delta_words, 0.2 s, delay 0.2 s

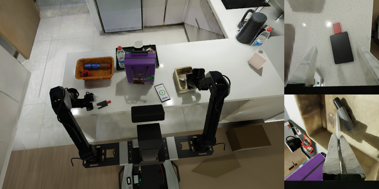R 304 1001 636, -18 76 63, 16 65 -74, 3. L -330 996 458, 67 66 35, 25 24 -94, 64. Camera 1065, -2 89 46, 100 2 0

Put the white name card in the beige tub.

R right 0 tipaway 0 close 3 L left 48 down 15 near 20 tipnear 15 ccw 9 tipleft 2 close 1
